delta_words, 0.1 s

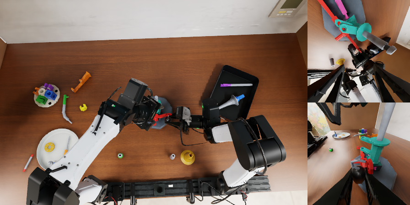R 63 827 245, -96 26 14, 14 0 99, 26. L 14 724 239, 57 80 20, 46 -51 73, 64. Camera 903, 0 93 37, 100 0 0

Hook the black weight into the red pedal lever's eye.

R right 2 down 1 away 1 tipleft 1 close 26 L right 0 open 1
